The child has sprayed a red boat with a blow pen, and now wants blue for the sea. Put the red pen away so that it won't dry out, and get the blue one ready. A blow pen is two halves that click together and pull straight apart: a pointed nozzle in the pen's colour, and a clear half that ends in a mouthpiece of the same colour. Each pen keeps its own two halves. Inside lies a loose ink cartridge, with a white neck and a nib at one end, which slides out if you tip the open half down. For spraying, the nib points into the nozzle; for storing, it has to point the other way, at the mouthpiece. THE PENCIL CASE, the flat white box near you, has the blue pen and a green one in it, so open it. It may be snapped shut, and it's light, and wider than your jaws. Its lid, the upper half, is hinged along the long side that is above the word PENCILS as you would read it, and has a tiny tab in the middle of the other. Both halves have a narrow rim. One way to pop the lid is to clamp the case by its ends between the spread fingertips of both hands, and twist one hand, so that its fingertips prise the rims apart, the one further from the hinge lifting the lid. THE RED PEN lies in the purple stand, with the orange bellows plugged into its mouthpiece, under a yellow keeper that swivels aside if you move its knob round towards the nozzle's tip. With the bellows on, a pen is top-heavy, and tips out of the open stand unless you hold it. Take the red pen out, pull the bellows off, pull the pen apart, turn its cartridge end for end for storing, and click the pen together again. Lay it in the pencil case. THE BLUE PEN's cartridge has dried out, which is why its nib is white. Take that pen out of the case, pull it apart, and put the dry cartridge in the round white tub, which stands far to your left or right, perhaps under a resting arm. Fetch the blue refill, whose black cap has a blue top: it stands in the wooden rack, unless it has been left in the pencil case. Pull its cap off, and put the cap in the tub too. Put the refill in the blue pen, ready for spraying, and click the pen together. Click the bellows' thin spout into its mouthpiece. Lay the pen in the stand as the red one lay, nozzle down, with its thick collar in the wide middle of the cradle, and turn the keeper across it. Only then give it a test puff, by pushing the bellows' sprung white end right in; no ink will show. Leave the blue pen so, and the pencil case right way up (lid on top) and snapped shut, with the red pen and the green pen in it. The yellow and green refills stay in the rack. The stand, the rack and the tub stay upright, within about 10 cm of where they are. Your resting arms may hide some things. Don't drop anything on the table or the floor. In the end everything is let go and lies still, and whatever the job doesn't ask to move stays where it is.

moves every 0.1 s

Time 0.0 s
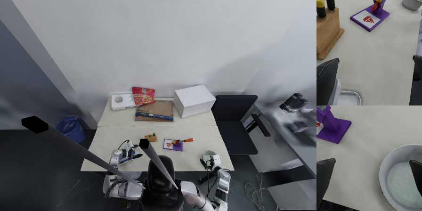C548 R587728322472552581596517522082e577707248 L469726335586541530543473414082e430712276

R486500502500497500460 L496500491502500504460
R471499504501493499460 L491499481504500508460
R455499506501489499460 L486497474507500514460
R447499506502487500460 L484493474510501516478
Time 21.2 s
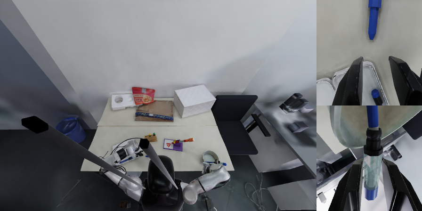C548 R614737316571552548486444581017e579671286 L468737331524597499512496401026e431680298

R488490514496499483490e500521509 L439495489493483527500
R494490510499500489490 L437510491494484527500
R494488515504498495490 L439519493495485527500
R500485512505498499490 L446526495496487523500
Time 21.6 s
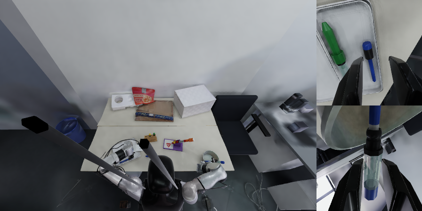C548 R612735318577545545480450584017e579676287 L448741328493600493531495405026e431679297

R506486502 L452530496497488521500e501517505
R511484497 L470520499499493513500e501514503
R512487493 L486506504502496506500
R506481497 L497496508504499501500
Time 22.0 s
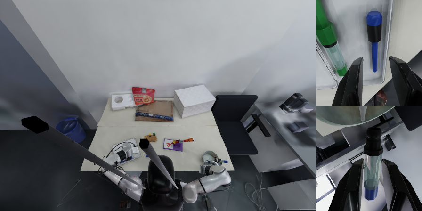C548 R616729318578544546481448583017e581673282 L438747326480597488539497408026e431683298

R500475499 L500497505
R498483499499497499490 L500498504
R495494500498495499490 L500498504
R495498503498495499490 L500498503
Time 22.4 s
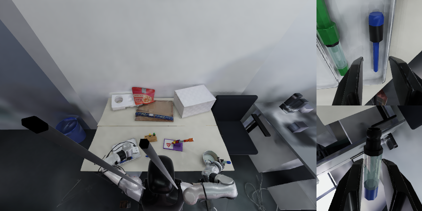C548 R618725315578545544482450585017e584673271 L438747326480597489539497408026e431683298

R495496507502497500490e500499499 L500499502
R494495510504496500490e499498503 L500499502
R496497506503498501490
R498497504503499501490
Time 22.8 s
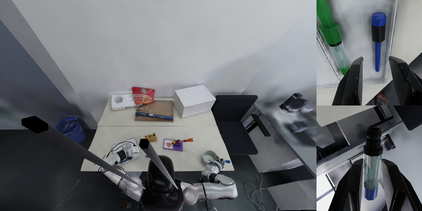C548 R617724316577544546480449583017e584673271 L438747327480597490539499408026e431682298

R498497503
R498499502
hold
hold
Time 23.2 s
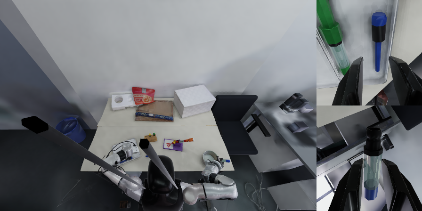C548 R616724317576544547479448583017e584673270 L438747327480597490539499408026e431682298

hold
R488497505503500511490 L499503499500499500490
R475494512507499522490 L497506498500499500490
R458487524513495532490 L497509497500499500494
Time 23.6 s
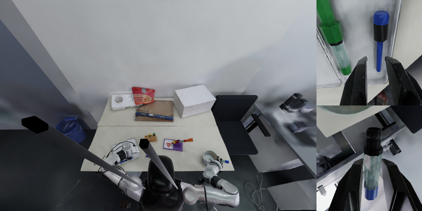C548 R612724318569554548491441580017e585675263 L437748327479597490540500408017e431683298

R447486531514493538490 L497510496499498499500
R438490530516493545490 L498509497
R431495527516493550490 L499508498
R424502523517494554490 L500509498
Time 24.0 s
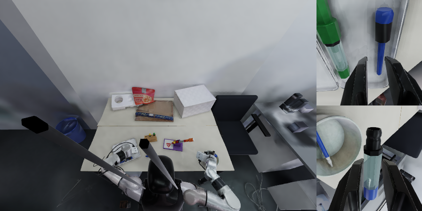C548 R595720327537568563518428567017e585681256 L436750327479597490541499409016e431684298

R420507520517494557490 L501510497
R416515516516494557490 L501510497
R414520512515493557490 L501510497
R412524509516493555490 L501509498
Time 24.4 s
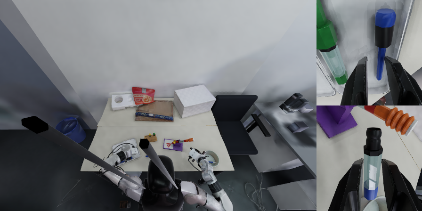C548 R564724335482555582567446551017e581701255 L436753326480597490542499409016e431685298

R411527507516493554490 L500509498
R415528504516493549490 L500508498
R419527502516493545490 L501508497
R428525499515493538490 L501504495
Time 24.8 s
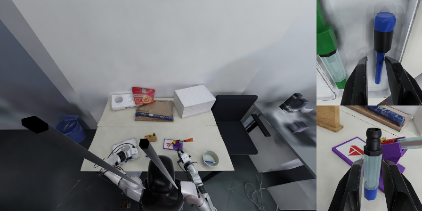C548 R541734338458523588587481546017e568719253 L436754327480598491541500409016e431686298

R435522497514493533490 L501503496
R457512495509494519490 L501503496
R477502495505495509490 L501503496
R490494496503497502490 L500503496
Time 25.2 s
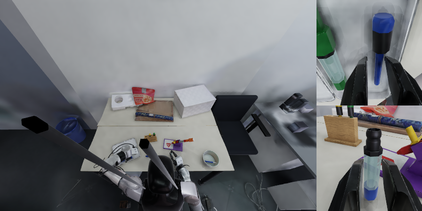C548 R527742338452502588588500548017e556727255 L436755326480598490541499409016e431686298

R492492498503498502490 L500502497
R492492498503498502490
R492492498502498503490
R494493499502498502490
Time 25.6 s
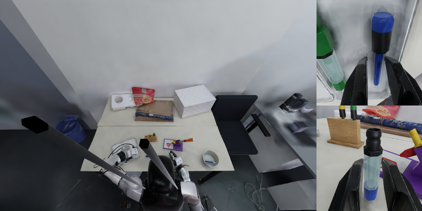C548 R525740338451500587587500549017e556727255 L436755326480597490541499409016e431686298

R497495500
R499498500
hold
hold
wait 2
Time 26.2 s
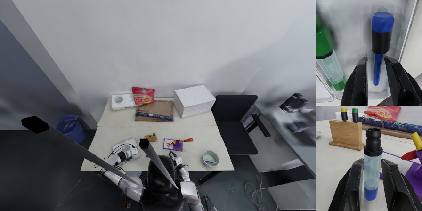C548 R525740337450499587587500550017e556727255 L436755326480597490541499409016e431686298

R500506500 L500500499500500500484
R500513499499500501490 L500500499500500500484
R501515499 L499500502501501501494
R501512499 L498500503502501501494
